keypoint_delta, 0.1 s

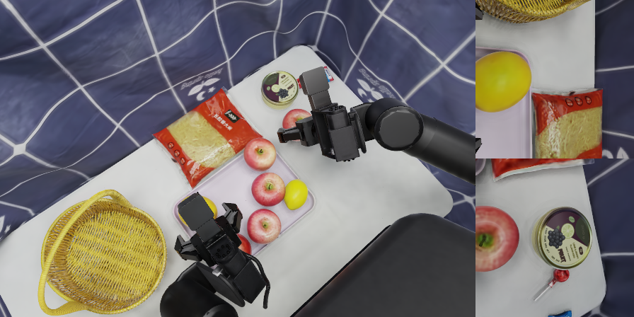R 155 763 338, -18 87 46, 93 1 36, 106. L -77 742 102, -37 79 50, 80 0 59, 107. Camera 832, 0 95 31, 100 0 0

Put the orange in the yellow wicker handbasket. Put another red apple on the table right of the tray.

R487480482495499496502499503
